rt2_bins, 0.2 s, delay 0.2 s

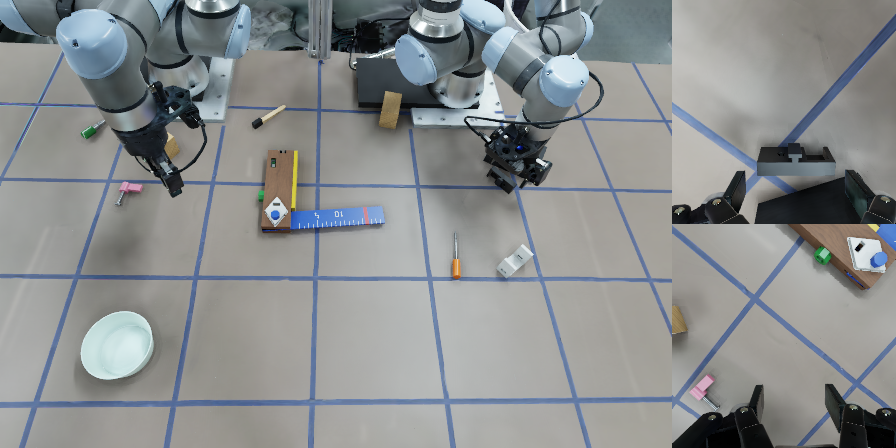R 419 -286 152, 0 0 -100, 76 65 0, 59. L 297 447 36, -9 11 -99, -76 -64 0, 87. Camera 891 -2 803, -51 5 -86, 1 100 5

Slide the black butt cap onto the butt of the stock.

0 128 128 128 128 128 128 82 128 128 127 128 128 128 1
